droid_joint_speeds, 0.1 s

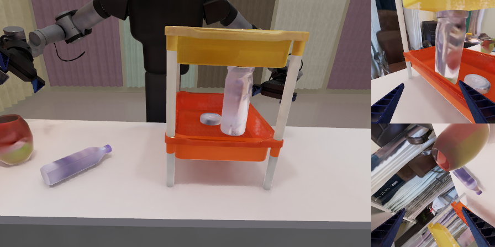R joints 18 -59 -20 -85 -142 49 -55, 389 -446 233, 85 41 -33, -50 40 -77, 103. L joints 17 52 6 -74 -18 -65 28, 335 381 184, 78 -63 -3, -63 -78 5, 100. Camera 1118 51 412, -92 4 -40, 3 100 4

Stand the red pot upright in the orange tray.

[-0.25, 0.12, 0.49, 0.45, -0.43, -0.23, 0.92, 0.00, 0.00, 0.00, 0.00, 0.00, 0.00, 0.00, 0.00, 0.03]
